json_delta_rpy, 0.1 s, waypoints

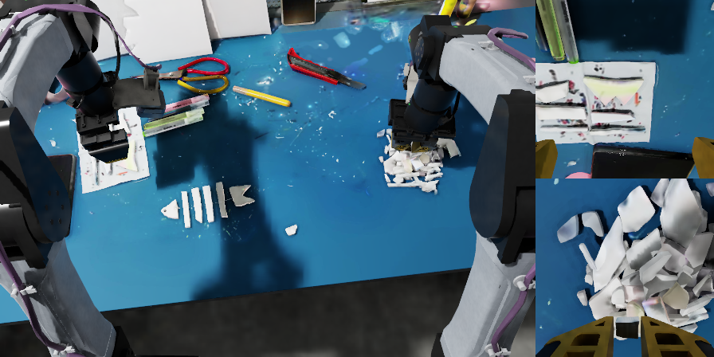R 393 -226 50, -1 0 -100, -12 -99 0, 12. L 384 281 113, -1 1 -100, -96 -29 1, 82. Camera 0 -5 719, 44 4 -90, 2 -100 -3

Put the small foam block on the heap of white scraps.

{"right": {"position": {"x": 2.4, "y": -2.0, "z": -16.8}, "rotation": {"roll": 0.4, "pitch": 0.3, "yaw": -2.0}, "grip": 0.28}, "left": {"position": {"x": -0.3, "y": -0.3, "z": -0.2}, "rotation": {"roll": 0.0, "pitch": 0.0, "yaw": -0.1}}}
